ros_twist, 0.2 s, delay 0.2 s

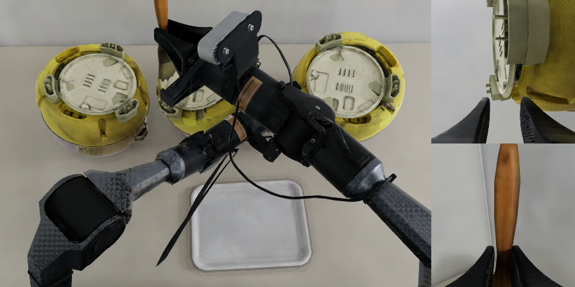R 353 74 471, 61 79 7, 79 -60 -11, 15. L 417 -131 228, 61 -79 -5, 11 15 -98, 26. Camera -3 -11 863, 44 4 -90, 2 -100 -4

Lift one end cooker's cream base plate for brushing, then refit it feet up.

right_twist: {linear: {x: 0.000, y: 0.000, z: 0.000}, angular: {x: 0.00, y: 0.00, z: 0.00}}
right_gripper: {position: 0.000}
left_twist: {linear: {x: 0.005, y: -0.002, z: -0.005}, angular: {x: 0.00, y: 0.00, z: 0.00}}
left_gripper: {position: 0.026}
